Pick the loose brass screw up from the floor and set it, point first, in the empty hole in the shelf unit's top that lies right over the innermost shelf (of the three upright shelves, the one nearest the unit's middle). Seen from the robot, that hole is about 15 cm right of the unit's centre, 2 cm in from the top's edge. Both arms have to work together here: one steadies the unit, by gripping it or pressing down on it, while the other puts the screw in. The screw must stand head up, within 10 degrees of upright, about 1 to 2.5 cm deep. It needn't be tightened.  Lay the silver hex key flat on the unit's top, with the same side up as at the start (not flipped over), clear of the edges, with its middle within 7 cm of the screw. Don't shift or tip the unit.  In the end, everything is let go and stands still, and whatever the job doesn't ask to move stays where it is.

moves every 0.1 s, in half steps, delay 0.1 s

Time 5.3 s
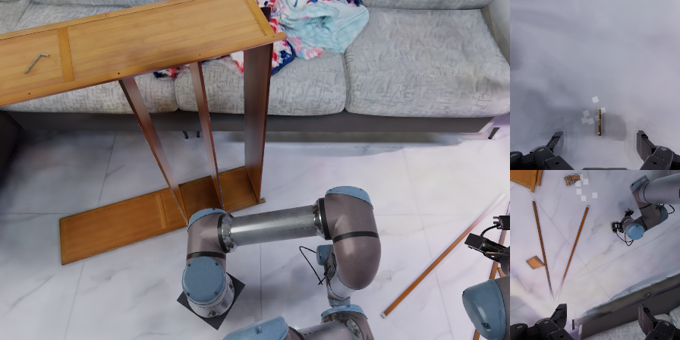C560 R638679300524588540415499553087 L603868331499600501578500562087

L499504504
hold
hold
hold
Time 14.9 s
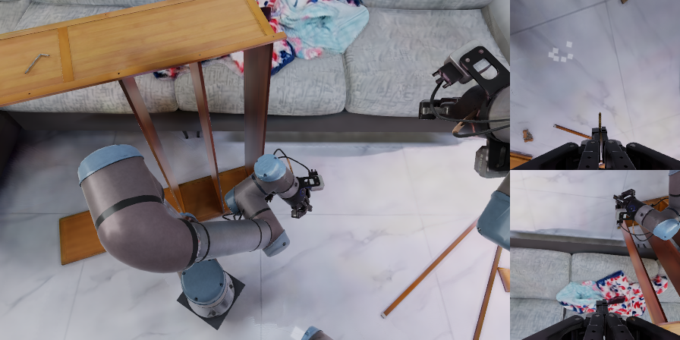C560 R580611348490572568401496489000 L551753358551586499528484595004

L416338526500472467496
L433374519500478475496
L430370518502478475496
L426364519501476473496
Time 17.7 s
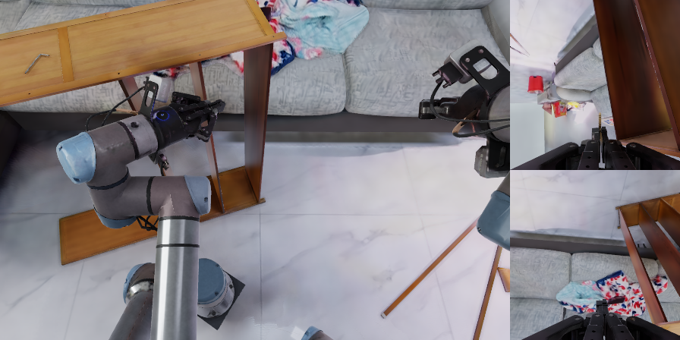C560 R580611348489572568401496489000 L484635371570527566435486575004

L403382523506458484496
L388374531506450484496
L376374540508444483496
L367376546508440483496
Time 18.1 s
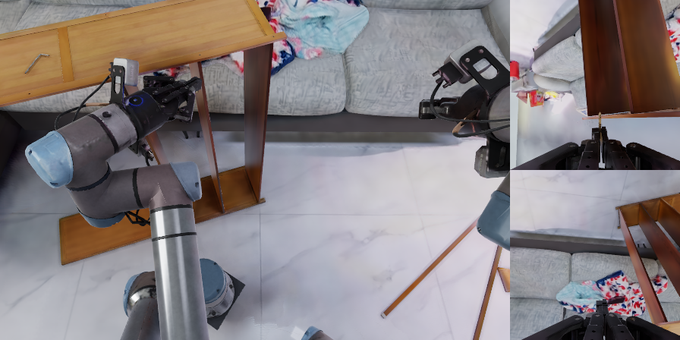C560 R580611348489572568401496489000 L472621373559521578422490562004

L398406536507452486496
L396410539509452485496
L394412539509450485496
L384408540512446482496
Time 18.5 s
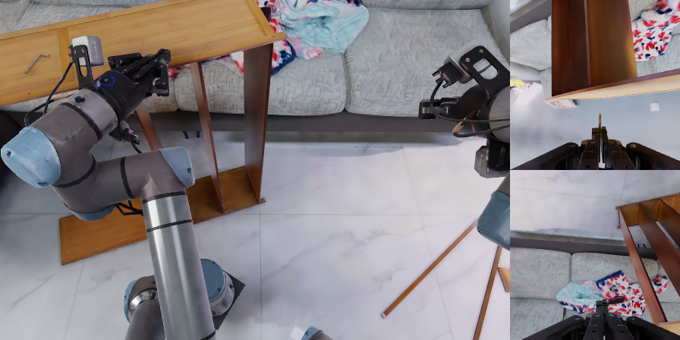C560 R580611348490572568401496489000 L460609378544516589411493545004

L376402540513442480496
L403422531513456484496
L435446519510470489496
L464468511507484494496
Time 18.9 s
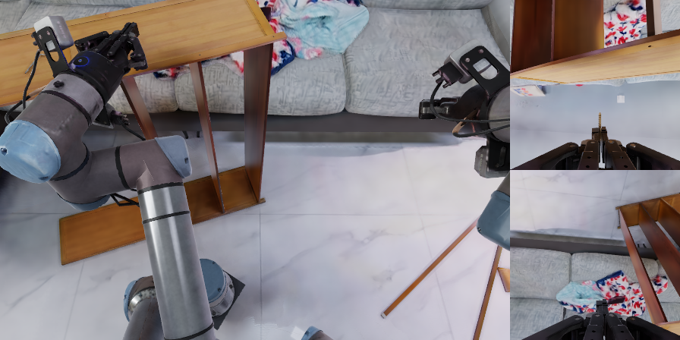C560 R580611348490572568401496489000 L445598383522508597402498522004

L483484504503492497496
L492492502
L496496501
hold
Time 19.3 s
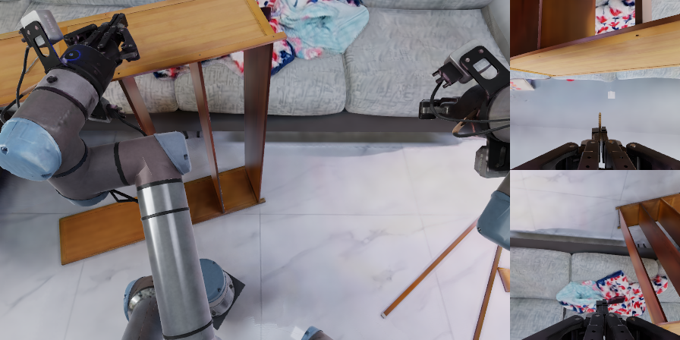C560 R580611348490572568401496489000 L441595384517506598401500517004

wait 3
R497498511
R484494543500496500500
R464490594501490498500
R430488654503484495500
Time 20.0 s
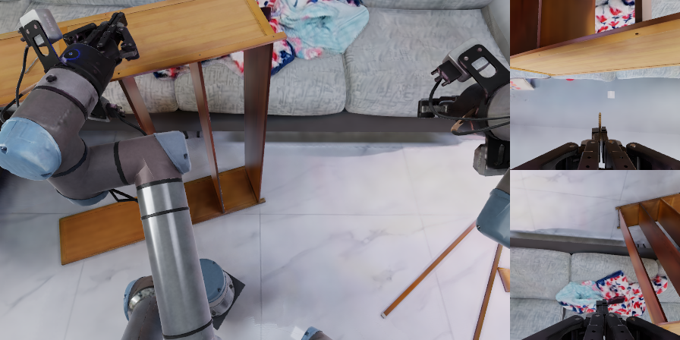C560 R579611350489572568401496488000 L441595384517506598401500517004

R385494711507478494500
R395498680505482495500
R345508709507480496500
R288524728510478498500
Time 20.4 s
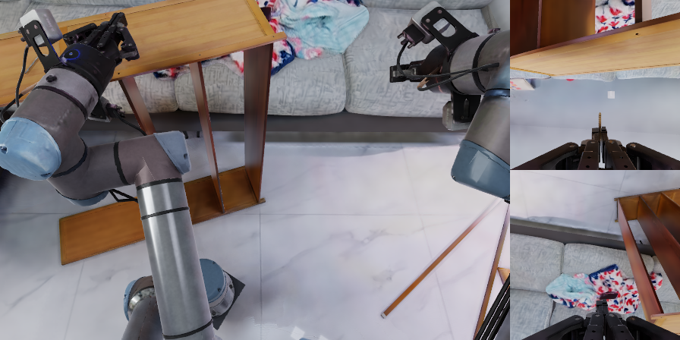C560 R570610370486572568402498481000 L441595384517506598401500517004

R318522683508482498500
R262538693510480499500
R316532636508486500500
R267544640511484501500
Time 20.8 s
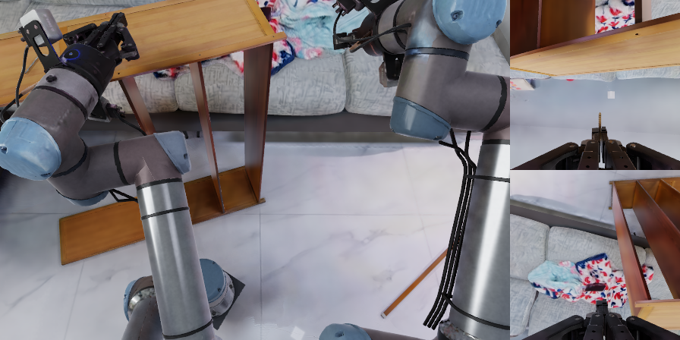C560 R550612392481570569403500474000 L441595384517506598401500517004

R321534599509488502500
R284544599509486504500
R280548585509486504500
R303544569507488504500
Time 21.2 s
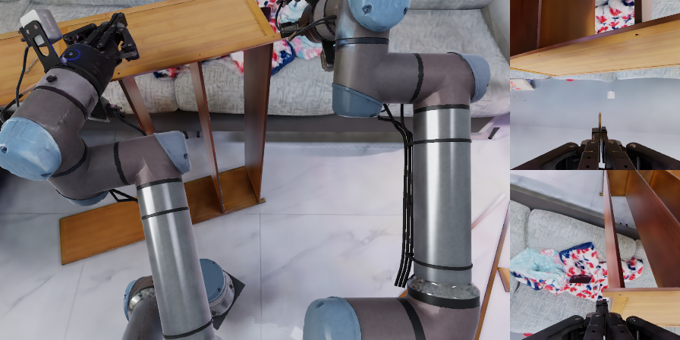C560 R523617408476567570405501467000 L441595384516506598401500517004

R353534548505492503500
R408522528503494503500
R450512515
R475506506
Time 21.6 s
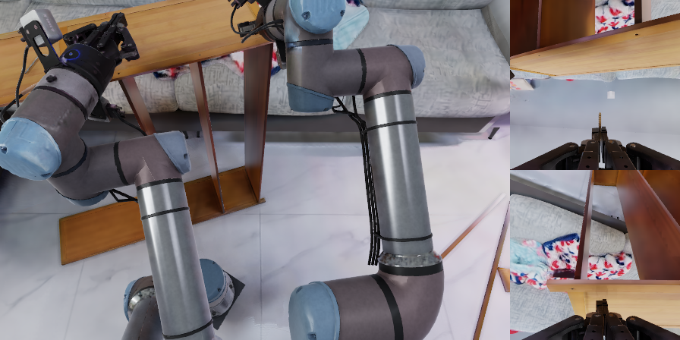C560 R503622415472565571407500464000 L441595384516506598401500516004

R488502503
R492500502
R496500501
hold
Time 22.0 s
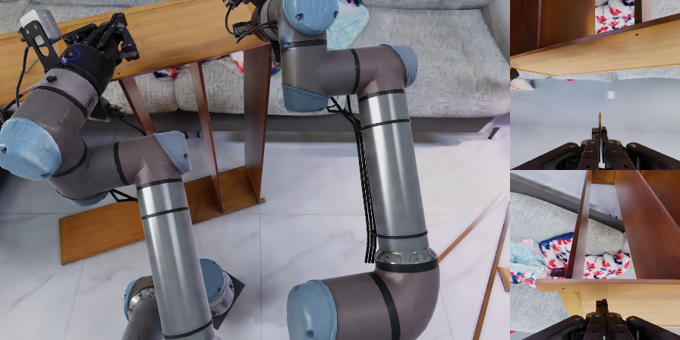C560 R501622415471565571407500463000 L441595384516506598401500516004

hold
R502502500
R502504500
R502506500
R502508500
R502506500
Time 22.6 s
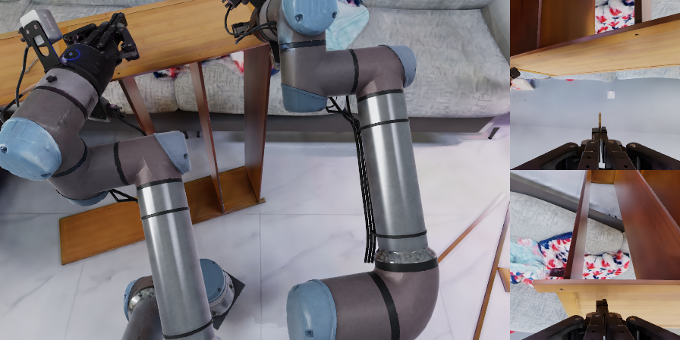C560 R501623416471565571407499463000 L441595384516506598401500516004

R503504497
R503504497
R503504497
R503506497
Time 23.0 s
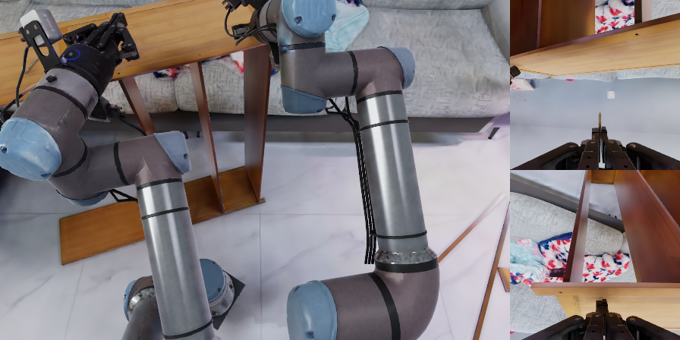C560 R501624416471564571407500463000 L441595384516506598401500516004

R500500500
hold
R500498500
hold
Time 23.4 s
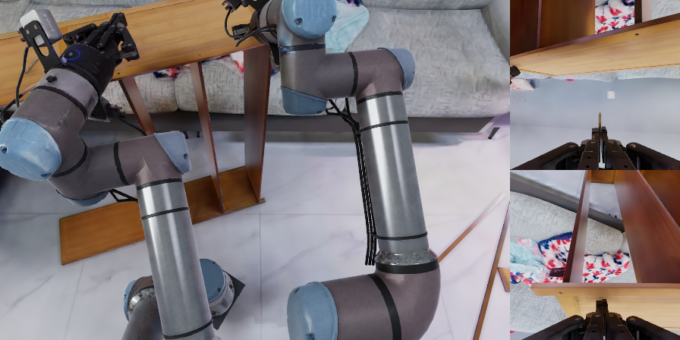C560 R501624416471564571407500463000 L441595384516506598401500516004

R500500500
R500504500
R500504500
R500504500
R502504500
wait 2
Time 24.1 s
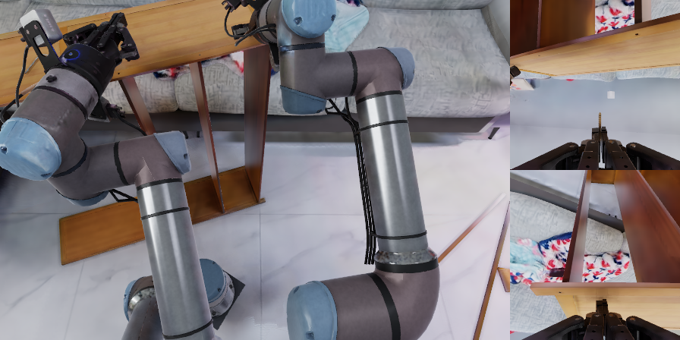C560 R501624416471564571407500463000 L441595384516506598401500516004

hold
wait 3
L494504500
L474518496
L446534489
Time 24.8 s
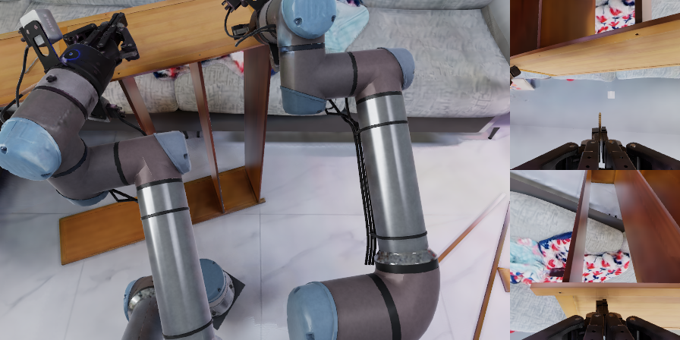C560 R501624416471564571407500463000 L441595384517506598401500517004

L420552479
L409558467
L417552465
L439538472
